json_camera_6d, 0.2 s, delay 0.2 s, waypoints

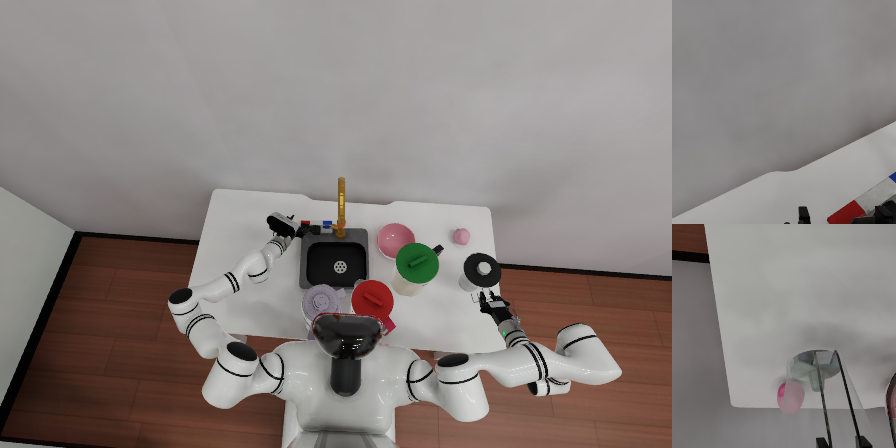R 494 233 1156, -6 -49 87, -100 8 -3, 24. L -135 -5 1297, 28 -41 87, 87 49 -5, 56. Camera 1345, 0 -42 -91
{"right": {"position": [0.494, 0.233, 1.156], "rotation": [0.052, 0.870, 0.490, -0.997, 0.076, -0.030], "gripper": 0.024}, "left": {"position": [-0.135, -0.005, 1.297], "rotation": [0.411, -0.770, -0.488, 0.869, 0.493, -0.045], "gripper": 0.056}}

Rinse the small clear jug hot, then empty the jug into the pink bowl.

{"right": {"position": [0.480, 0.201, 1.164], "rotation": [0.040, 0.864, 0.502, -0.998, 0.059, -0.022], "gripper": 0.000}, "left": {"position": [-0.139, -0.004, 1.299], "rotation": [0.412, -0.774, -0.481, 0.871, 0.489, -0.040], "gripper": 0.056}}
